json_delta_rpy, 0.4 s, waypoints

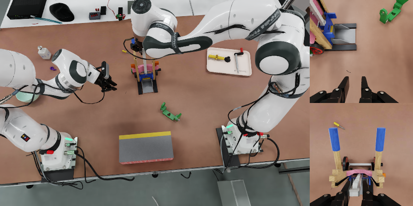R 399 -4 288, 25 2 -97, 8 -100 0, 25. L 277 186 151, 1 -51 -86, -100 -2 1, 26. Camera -264 -18 1050, 42 -2 -91, -8 -100 -1

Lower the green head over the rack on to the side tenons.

{"right": {"position": {"x": 0.5, "y": 1.9, "z": 0.9}, "rotation": {"roll": 0.6, "pitch": -0.3, "yaw": 0.1}}, "left": {"position": {"x": 0.2, "y": -0.1, "z": 0.0}, "rotation": {"roll": 0.0, "pitch": -0.1, "yaw": 0.0}}}
